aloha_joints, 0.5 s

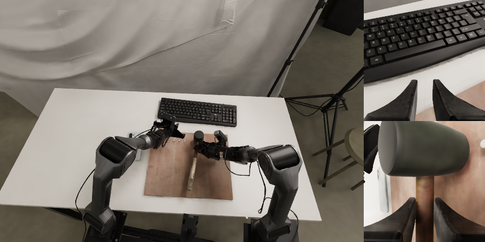R joints 26 114 -41 -60 -41 102, 337 -51 63, 38 73 -56, -8 -58 -81, 19. L joints -22 118 -59 1 -19 -4, 456 66 74, 73 -35 -58, -43 -90 0, 16. Camera -104 15 946, 56 2 -83, 5 -100 1
[-0.384, 2.061, -1.031, 0.011, -0.336, -0.072, 0.16, 0.457, 1.991, -0.718, -1.044, -0.721, 1.786, 0.19]

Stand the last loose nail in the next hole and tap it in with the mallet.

[-0.384, 2.061, -1.031, 0.011, -0.336, -0.072, 0.16, 0.452, 1.938, -0.737, -1.042, -0.768, 1.806, 0.00]
